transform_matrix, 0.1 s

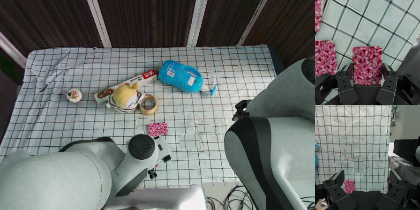R 332 -239 323, 3 -1 -100, -100 -5 -2, 85. L 279 43 48, 0 1 -100, -87 -49 0, 56. Camera 170 0 872, 42 0 -91, 1 -100 0
right matrix: 0.048 -0.999 0.025 0.332 -0.999 -0.048 -0.015 -0.239 0.016 -0.024 -1.000 0.323; gripper: 0.085
left matrix: 0.492 -0.871 -0.002 0.279 -0.871 -0.492 0.008 0.043 -0.008 -0.002 -1.000 0.048; gripper: 0.056

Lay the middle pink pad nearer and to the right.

left matrix: 0.506 -0.863 0.000 0.283 -0.863 -0.506 0.004 0.041 -0.003 -0.002 -1.000 0.033; gripper: 0.016
